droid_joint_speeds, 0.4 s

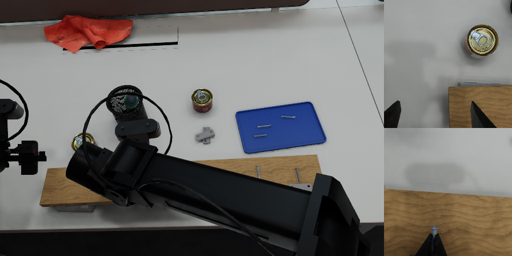R joints 66 130 117 -61 25 57, 254 132 92, 47 7 -88, 13 -99 -1, 3. L joints 22 62 52 -48 11 18, 274 375 141, 50 1 -86, 0 -100 -1, 57. Camera -3 -10 691, 53 7 -85, 3 -100 -7

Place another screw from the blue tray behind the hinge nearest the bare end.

[0.03, 0.09, -0.04, 0.08, 0.04, 0.09, 1.00, 0.00, 0.00, 0.00, 0.00, 0.00, 0.00, 0.34]
